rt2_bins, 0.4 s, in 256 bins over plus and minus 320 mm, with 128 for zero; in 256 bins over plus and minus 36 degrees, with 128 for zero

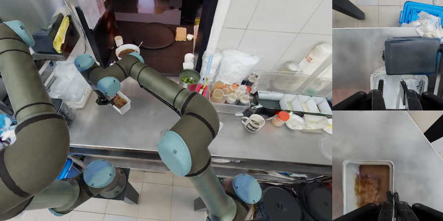R 369 359 206, 9 -7 -99, -80 59 -11, 4. L 300 682 405, 17 0 -99, 0 100 0, 30. Camera -141 31 957, 55 3 -84, 9 -100 2

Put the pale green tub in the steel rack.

0 127 100 146 128 127 75 255 128 128 128 128 128 128 167
